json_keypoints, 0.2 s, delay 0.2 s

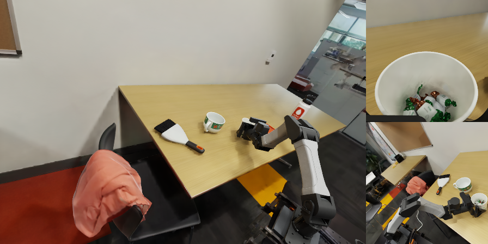R 461 433 21, 70 66 -27, 69 -72 1, 68. Camera -640 215 645, 71 43 -55, 65 -70 29
{"arm": {"points": [377.6, 353.0, 53.1, 431.0, 464.3, 20.3, 491.6, 400.8, 20.9]}}

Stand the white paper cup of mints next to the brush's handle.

{"arm": {"points": [322.2, 357.5, 67.9, 364.7, 473.9, 38.3, 430.0, 418.7, 38.7]}}
